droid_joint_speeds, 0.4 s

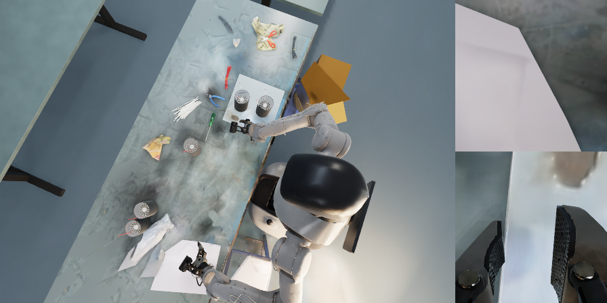R joints -76 -44 50 -102 -71 31 59, 401 -313 19, 52 -24 -82, 17 -91 37, 29. L joints 119 -43 -116 -98 39 -21 -26, 374 504 149, 75 -13 -65, -17 -98 0, 120. Camera 319 90 1424, 7 -14 -99, -92 -39 -1

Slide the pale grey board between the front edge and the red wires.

[-0.02, 0.04, 0.05, 0.01, 0.06, -0.03, -0.05, 0.78, 0.00, 0.00, 0.00, 0.00, 0.00, 0.00, 0.00, 0.00]
